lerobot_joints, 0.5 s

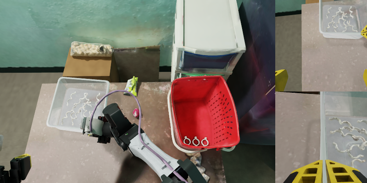R joints 39 127 88 -3 -32 -36, 386 173 82, 17 81 -56, 98 -9 16, 3. L joints 38 66 78 -69 26 34, 250 350 284, 66 -5 -75, -7 -100 1, 94. Camera 153 -1 864, 46 -2 -89, -1 -100 1
{"right_j1.pos": 38.9, "right_j2.pos": 126.6, "right_j3.pos": 87.7, "right_j4.pos": -2.6, "right_j5.pos": -31.8, "right_j6.pos": -36.1, "right_grip.pos": 3, "left_j1.pos": 37.8, "left_j2.pos": 65.5, "left_j3.pos": 77.9, "left_j4.pos": -69.1, "left_j5.pos": 26.4, "left_j6.pos": 33.6, "left_grip.pos": 99}

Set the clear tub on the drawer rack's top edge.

{"right_j1.pos": 38.7, "right_j2.pos": 121.0, "right_j3.pos": 93.6, "right_j4.pos": -13.0, "right_j5.pos": -32.6, "right_j6.pos": -36.5, "right_grip.pos": 0, "left_j1.pos": 37.8, "left_j2.pos": 65.5, "left_j3.pos": 77.9, "left_j4.pos": -69.1, "left_j5.pos": 26.4, "left_j6.pos": 33.6, "left_grip.pos": 100}
